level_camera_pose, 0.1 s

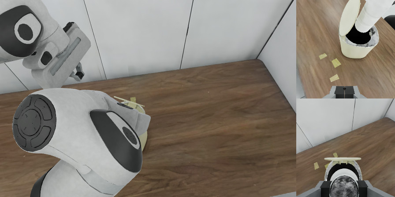R -84 455 257, 20 83 53, 94 0 -35, 29. L -212 488 394, 32 94 -11, -34 0 -94, 0. Camera 752, 0 84 54, 100 0 0
R479614314520583553594500465029 L447622349532594489466500406000

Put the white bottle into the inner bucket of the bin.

R479614314520583553594500465023
